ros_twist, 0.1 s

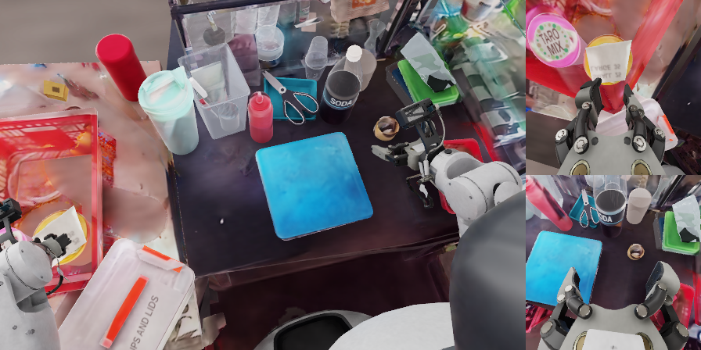R 454 -253 194, 80 10 -59, 13 -99 2, 121. L 446 527 166, 43 13 -89, 31 -95 1, 34. Camera 175 152 954, 34 -11 -93, -30 -95 0

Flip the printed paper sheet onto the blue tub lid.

right_twist: {linear: {x: 0.000, y: 0.000, z: 0.000}, angular: {x: 0.00, y: 0.00, z: 0.00}}
right_gripper: {position: 0.121}
left_twist: {linear: {x: 0.027, y: 0.083, z: -0.061}, angular: {x: 0.00, y: 0.30, z: 0.11}}
left_gripper: {position: 0.033}
